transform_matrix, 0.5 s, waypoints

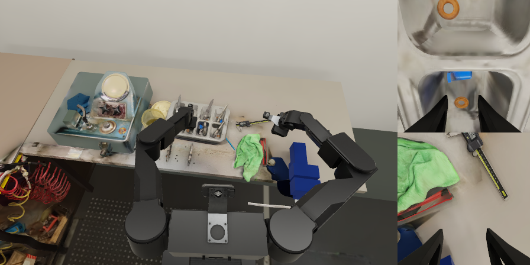R 542 -306 148, 33 15 -93, 88 -39 25, 49. L 609 138 16, 6 -2 -100, -15 -99 1, 34. Camera -126 38 1175, 52 3 -85, 4 -100 -1
right matrix: 0.330 0.885 0.328 0.542 0.906 -0.395 0.153 -0.306 0.265 0.247 -0.932 0.148; gripper: 0.049
left matrix: 0.987 -0.148 0.055 0.609 -0.147 -0.989 -0.016 0.138 0.057 0.008 -0.998 0.016; gripper: 0.034

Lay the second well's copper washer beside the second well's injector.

right gripper: 0.050
left matrix: 0.989 -0.144 0.037 0.601 -0.144 -0.990 -0.013 0.139 0.039 0.007 -0.999 0.004; gripper: 0.021
